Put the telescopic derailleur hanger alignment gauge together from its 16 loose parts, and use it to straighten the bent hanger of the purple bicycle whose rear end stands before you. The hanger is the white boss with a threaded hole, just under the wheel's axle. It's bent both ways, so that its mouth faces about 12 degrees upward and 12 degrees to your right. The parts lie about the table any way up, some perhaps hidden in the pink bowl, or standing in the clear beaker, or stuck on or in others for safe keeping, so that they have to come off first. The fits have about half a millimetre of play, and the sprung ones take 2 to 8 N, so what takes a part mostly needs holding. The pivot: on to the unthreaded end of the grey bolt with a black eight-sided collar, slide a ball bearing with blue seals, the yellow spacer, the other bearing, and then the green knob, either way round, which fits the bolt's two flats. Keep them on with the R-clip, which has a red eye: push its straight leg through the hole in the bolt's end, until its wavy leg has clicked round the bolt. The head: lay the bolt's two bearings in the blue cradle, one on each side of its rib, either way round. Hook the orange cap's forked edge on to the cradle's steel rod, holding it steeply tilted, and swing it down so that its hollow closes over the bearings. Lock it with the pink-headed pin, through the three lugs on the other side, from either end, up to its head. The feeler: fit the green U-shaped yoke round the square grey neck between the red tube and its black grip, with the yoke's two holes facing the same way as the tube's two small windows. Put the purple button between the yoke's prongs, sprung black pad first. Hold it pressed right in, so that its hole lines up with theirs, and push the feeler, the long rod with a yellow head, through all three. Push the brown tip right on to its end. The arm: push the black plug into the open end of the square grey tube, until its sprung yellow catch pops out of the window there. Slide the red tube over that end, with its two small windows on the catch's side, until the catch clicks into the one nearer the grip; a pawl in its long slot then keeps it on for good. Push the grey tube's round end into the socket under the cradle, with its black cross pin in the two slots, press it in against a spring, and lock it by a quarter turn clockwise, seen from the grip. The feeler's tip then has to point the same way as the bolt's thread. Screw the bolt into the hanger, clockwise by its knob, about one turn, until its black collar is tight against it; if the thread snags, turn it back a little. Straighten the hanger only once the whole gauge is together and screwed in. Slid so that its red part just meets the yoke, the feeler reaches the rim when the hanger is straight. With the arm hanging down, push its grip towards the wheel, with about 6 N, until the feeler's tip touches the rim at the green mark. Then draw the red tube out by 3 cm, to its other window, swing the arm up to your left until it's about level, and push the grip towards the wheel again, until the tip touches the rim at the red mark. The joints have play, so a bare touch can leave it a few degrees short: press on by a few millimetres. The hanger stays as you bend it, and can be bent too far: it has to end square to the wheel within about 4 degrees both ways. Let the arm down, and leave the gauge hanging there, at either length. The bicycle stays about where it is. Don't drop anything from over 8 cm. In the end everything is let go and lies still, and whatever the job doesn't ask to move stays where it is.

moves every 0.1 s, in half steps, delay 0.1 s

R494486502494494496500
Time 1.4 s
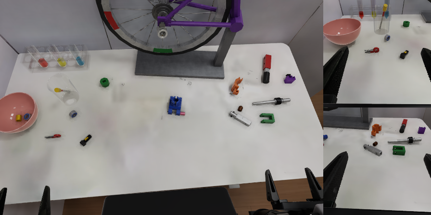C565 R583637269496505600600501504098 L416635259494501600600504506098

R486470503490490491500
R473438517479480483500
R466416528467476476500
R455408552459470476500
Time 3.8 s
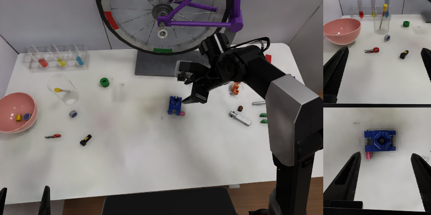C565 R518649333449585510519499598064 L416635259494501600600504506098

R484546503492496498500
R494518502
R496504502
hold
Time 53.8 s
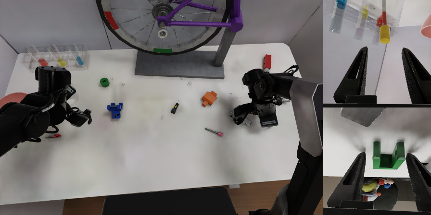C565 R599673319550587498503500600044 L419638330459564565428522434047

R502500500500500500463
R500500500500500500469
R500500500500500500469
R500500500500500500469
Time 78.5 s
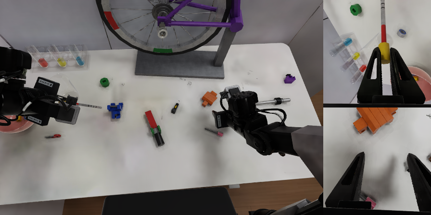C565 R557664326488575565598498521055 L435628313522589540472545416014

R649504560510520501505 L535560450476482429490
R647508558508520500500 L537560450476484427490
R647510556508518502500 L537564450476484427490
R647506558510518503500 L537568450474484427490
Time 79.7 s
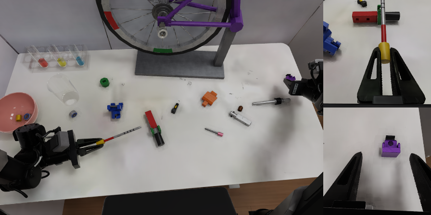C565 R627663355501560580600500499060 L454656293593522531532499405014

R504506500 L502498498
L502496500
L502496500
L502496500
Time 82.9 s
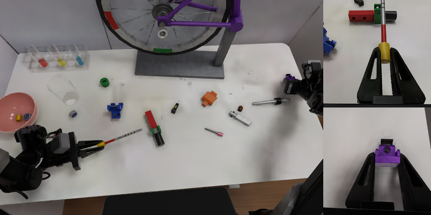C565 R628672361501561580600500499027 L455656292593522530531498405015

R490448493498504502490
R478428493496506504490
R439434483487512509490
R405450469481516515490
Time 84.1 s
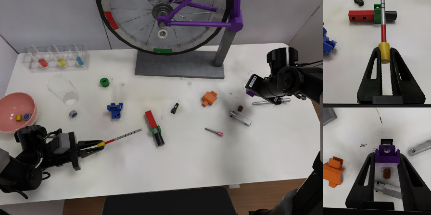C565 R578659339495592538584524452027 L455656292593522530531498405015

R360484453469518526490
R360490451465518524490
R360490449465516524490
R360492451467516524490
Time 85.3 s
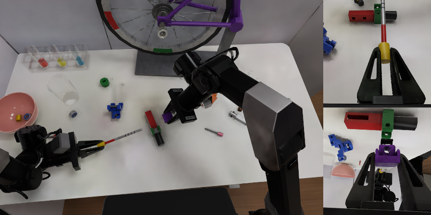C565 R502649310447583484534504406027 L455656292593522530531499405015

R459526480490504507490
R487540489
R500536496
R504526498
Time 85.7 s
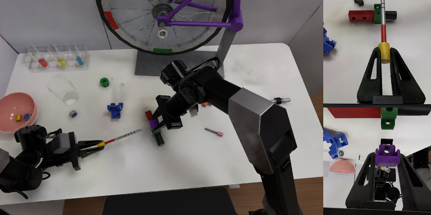C565 R494654307442579481532501405027 L455656292593522530531499405015

R502512500
R500504500
hold
hold
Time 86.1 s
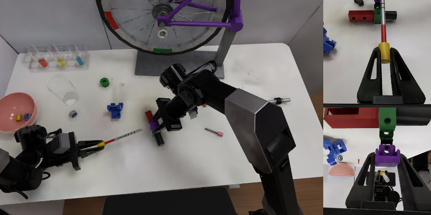C565 R494657306443580480532500405027 L455656292593522530531499405015

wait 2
R506496500504496502490
R510494501506494502490
R508500502
R502502504
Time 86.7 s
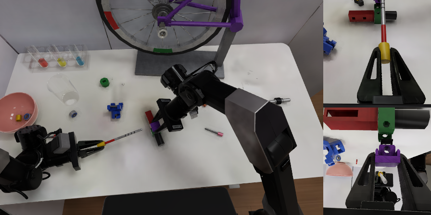C565 R495657306443580480534501406027 L455656292593522530531499405015

R500504502
hold
hold
hold
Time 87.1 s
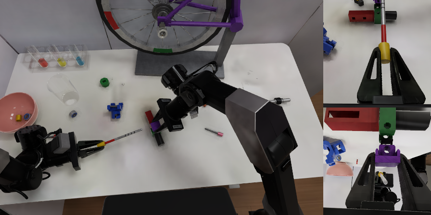C565 R495658306443580480534502406027 L455656292593522530531499405015

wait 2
R500504502
R500506500500500502490
R500508500
R502510500
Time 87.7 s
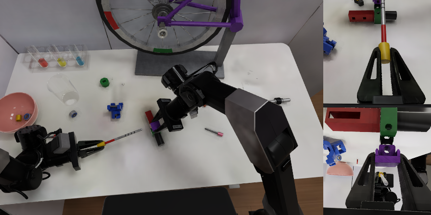C565 R495659307442579481534502406027 L455656292593522530531499405015

R500512500
R500514500
R500510500
R500506500
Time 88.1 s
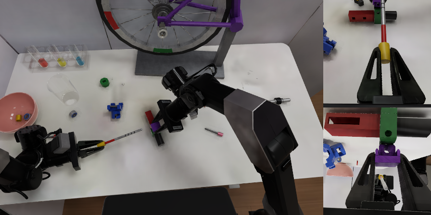C565 R495660307442579481534503406027 L455656292593522530531499405015

hold
hold
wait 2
R500504500
R500506500
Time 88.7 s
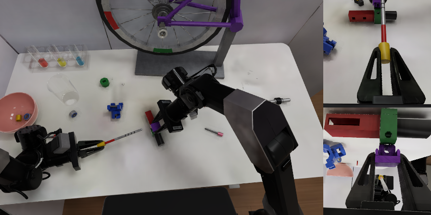C565 R495661307442579481534503406027 L455656292593522530531499405015

R500508500
R500510500
R500512500
R502514498
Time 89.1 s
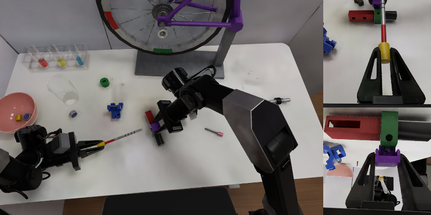C565 R495662307441579481534503406027 L455656292593522530531499405015

R502514498
R502512500
R500512500
R502514500
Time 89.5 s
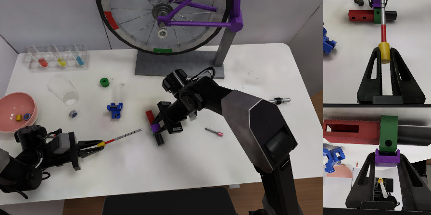C565 R495663307441578481534503406027 L455656292593522530531499405015

R502514500
R502512498
R502512498
R502512498
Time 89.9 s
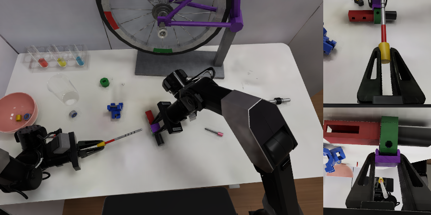C565 R495663307440578481534504406027 L455656292593522530531499405015

R502512498
R502512498
R502510498
R502510498
R502510500
R502508500
R502504500
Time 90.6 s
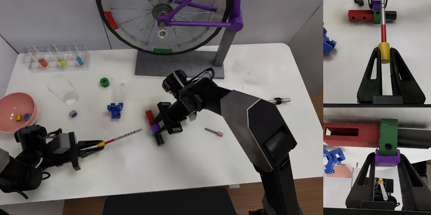C565 R495664307440578481534503406027 L455656292593522530531499405015

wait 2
L500506502500498504490
L498512504500496506490
L500520502499498510490
L500530500497498514490
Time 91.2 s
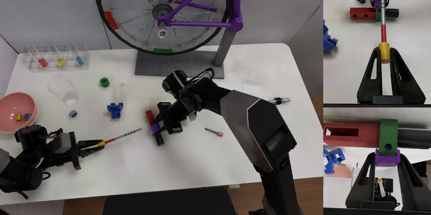C565 R495664307440578481534503406027 L454657292592524531532500405015

L502536498493496516490
L504534500495496516490
L504524498495500510490
L506520498496500506490
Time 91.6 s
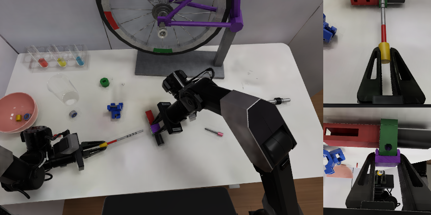C565 R495664307440578481534503406027 L455663293588534533535502406015

L506522502496498508490
L506516500496498506490
L510508501
L512504503
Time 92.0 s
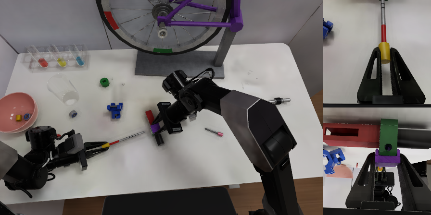C565 R495664307440578481534503406027 L456665293586538534536502407015

L510506501
L510506501
L512506503
L510504503
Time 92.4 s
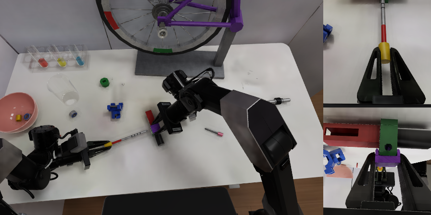C565 R495664307440578481534503406027 L458665294586538534536502407015

L508504500
L506504502
L504504500
L502504500
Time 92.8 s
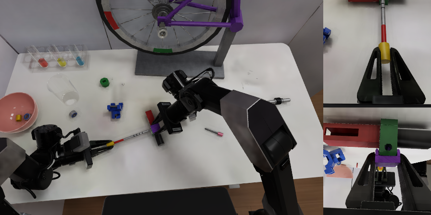C565 R495664307440578481534503406027 L459665295586538533535502406015

hold
hold
hold
hold
hold
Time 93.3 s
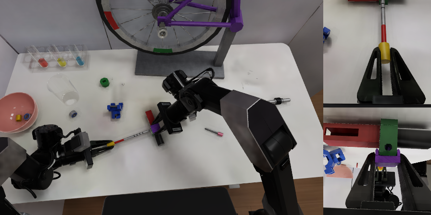C565 R495664307440578481534503406027 L459666295586538533535502406015

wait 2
L496500498500502500490
L490498495502504498490
L496500498
L504502504500498500490
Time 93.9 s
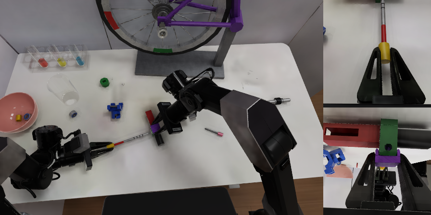C565 R495664307440578481534503406027 L459666293587538531534501406015

L506502502
L504500498
hold
hold
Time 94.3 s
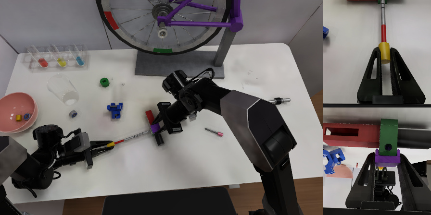C565 R495664307440578481534503406027 L459666294587538532535501406015

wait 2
L496496500
L490494497500502500490
L496498500
L504498506
L506500504
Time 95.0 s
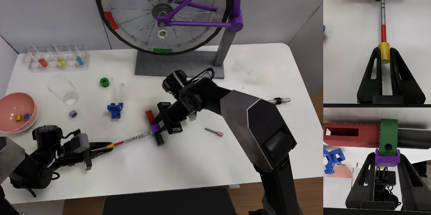C565 R495664307440578481534503406027 L459667293587539531534500406015

L504502500
hold
hold
hold
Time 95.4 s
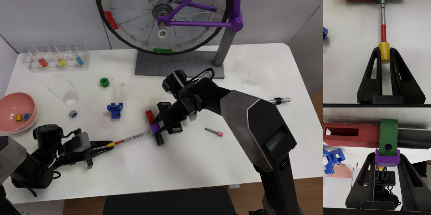C565 R495664307440578481534503406027 L459666294587538532534501406015

hold
L504500500
L506500502498500500490
L508500502
L508500502
L510500503
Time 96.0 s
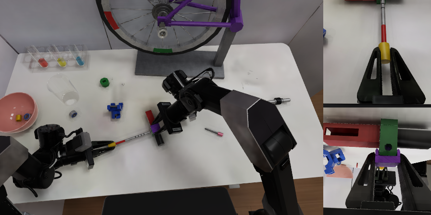C565 R495664307440578481534503406027 L461666294587539531534500406015

L510500505
L510500505
L512500503
L508500502
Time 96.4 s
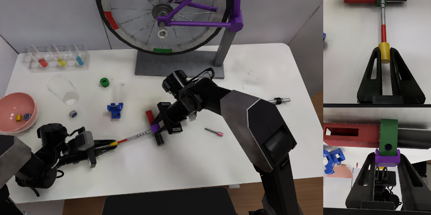C565 R495664307440578481534503406027 L462666295587539531534500406015

L506500500
hold
hold
hold
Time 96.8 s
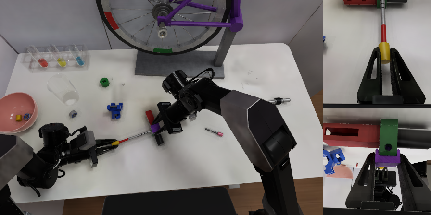C565 R495664307441578481534503406027 L463666295587539532534500406015

hold
L502502500
L504502500
L508500502
L510500503
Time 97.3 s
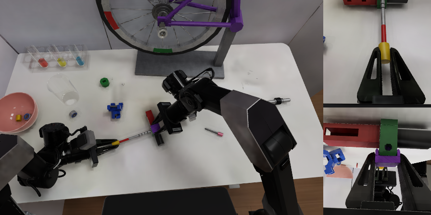C565 R495664307441578481534503406027 L464666296587539532534500406014

L510500503
L510500503
L512500503
L514500505
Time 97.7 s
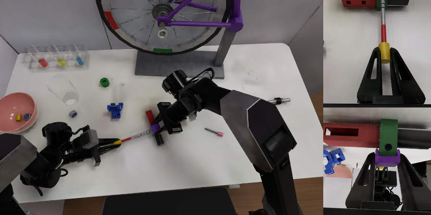C565 R495664307441578481534503406027 L465666296587539532534500406014

L520500507
L524500507
L532500510
L537500514
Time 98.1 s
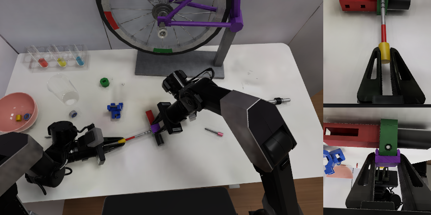C565 R495664307441578481534503406027 L469666297587539532534500406015

L539500514
L535500512
L526500509
L522500507
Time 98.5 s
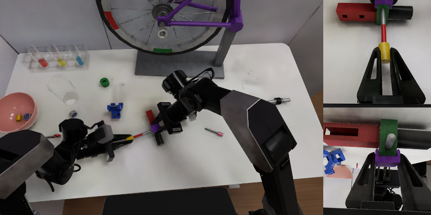C565 R495664307441578481534503406027 L475667300587539531534500406015

L520498507
L518498505
L512498505
L512500505
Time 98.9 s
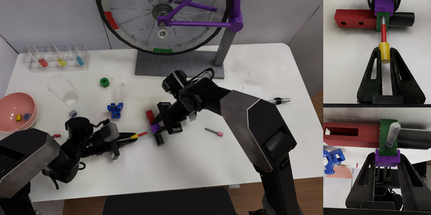C565 R495664307441578481534503406027 L479667301587539531534500406015

L514500505
L514500505
L512500503
L508500502
